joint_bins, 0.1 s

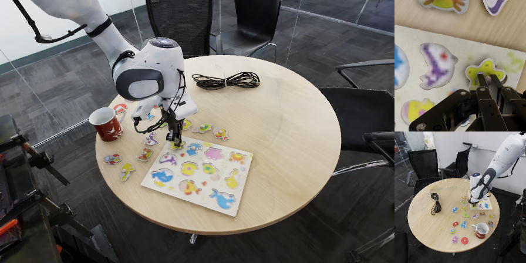R joints 5 62 -8 -102 21 158 32, 568 -45 24, -8 2 -100, 78 62 -5, 12. Camera 341 -493 589, 39 56 -73, 75 -65 -9

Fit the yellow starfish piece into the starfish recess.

128 128 128 128 128 128 128 0
